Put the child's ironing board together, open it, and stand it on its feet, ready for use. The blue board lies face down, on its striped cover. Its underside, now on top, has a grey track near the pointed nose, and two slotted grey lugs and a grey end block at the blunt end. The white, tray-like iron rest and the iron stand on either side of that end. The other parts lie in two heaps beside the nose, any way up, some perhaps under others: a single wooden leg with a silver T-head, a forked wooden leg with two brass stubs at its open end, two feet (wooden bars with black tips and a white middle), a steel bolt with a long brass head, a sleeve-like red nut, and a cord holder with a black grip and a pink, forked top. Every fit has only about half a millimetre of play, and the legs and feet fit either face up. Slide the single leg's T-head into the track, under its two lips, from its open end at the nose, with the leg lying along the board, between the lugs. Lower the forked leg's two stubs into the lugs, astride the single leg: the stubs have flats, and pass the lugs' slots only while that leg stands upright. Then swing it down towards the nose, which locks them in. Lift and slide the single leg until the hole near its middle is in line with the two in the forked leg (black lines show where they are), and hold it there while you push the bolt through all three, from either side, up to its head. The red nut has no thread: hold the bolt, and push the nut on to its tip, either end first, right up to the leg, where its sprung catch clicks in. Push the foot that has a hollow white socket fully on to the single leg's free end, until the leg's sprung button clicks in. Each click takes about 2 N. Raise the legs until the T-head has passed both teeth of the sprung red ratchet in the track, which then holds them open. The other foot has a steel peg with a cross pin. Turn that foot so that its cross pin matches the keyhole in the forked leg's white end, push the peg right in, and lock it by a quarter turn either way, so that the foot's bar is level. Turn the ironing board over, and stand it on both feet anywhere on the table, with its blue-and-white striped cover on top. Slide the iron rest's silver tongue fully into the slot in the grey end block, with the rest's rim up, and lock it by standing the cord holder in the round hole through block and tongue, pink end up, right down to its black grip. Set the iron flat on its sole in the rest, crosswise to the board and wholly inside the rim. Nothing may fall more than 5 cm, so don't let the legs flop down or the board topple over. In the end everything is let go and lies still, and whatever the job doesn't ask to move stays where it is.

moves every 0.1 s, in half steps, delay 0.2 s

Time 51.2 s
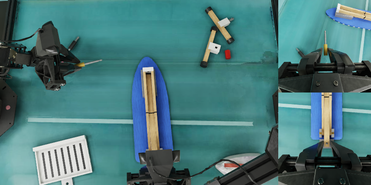C575 R510694252495584554600500509015 L456686319569571514526494404011

R497480503 L531512449512516519490
R496478501 L530516454517514516490
R496482501 L534514453517512508490
R497482503 L532516453515508502490
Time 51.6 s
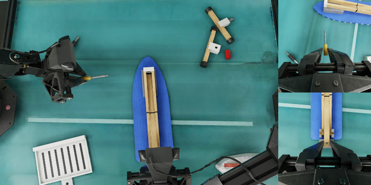C575 R510694252496585552600499508015 L461687310561579511518499402011

R497484503 L525512466513504500490
R496482501 L522510477513508494490
R496486501 L519506488510508491490
R497490503 L524508476509510489490
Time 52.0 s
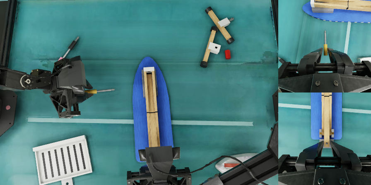C575 R510693252496586551600500508015 L465690301559580513516504401011

R496492501 L528512461506516486490
R498496501 L532516445499516482490
L532516445490514480490
L531514443482514480490
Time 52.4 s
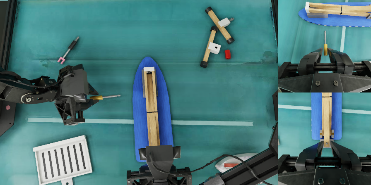C575 R510692252496586551600500507015 L470691296565575512514503401011

L530514452481512485490
L528512459480510489490
L532508474487508491490
L538500487494506493490
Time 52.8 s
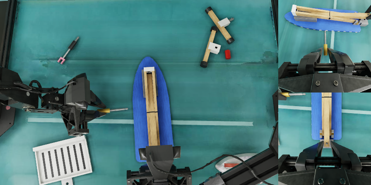C575 R510691252496586551600500507015 L474693287572569500510490401011

L539498497499504496490
L538496503
L529500506
L523498508
